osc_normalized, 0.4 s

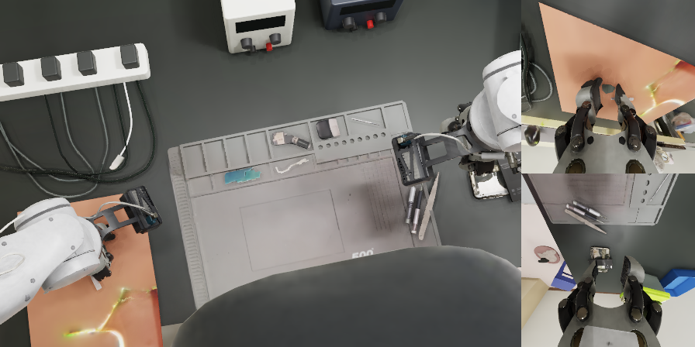R 342 -301 135, -1 0 -100, 100 6 -1, 44. L 284 274 15, 2 1 -100, -94 -34 -2, 21. Camera 190 26 1078, 17 -3 -99, -16 -99 0

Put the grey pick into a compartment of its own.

[0.000, 0.000, 0.000, 0.000, 0.000, 0.000, 0.26, 0.040, -0.048, 0.133, 0.003, 0.005, -0.014, 0.71]
